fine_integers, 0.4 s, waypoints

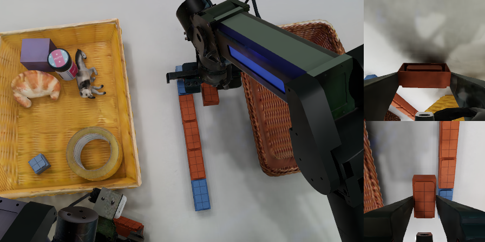R 449 -141 89, 0 0 -100, 13 99 0, 31. L 221 93 32, 22 -41 -89, 53 81 -25, 63. Camera 210 -22 802, 25 -6 -97, -24 -97 0
44873,-14063,8941,-1991,-31309,-57,3125,22118,9305,3176,7140,26768,-4964,6306

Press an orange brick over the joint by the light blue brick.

45629,-9868,6709,-1686,-31318,83,0,22506,9260,3199,8907,24345,-5889,2216
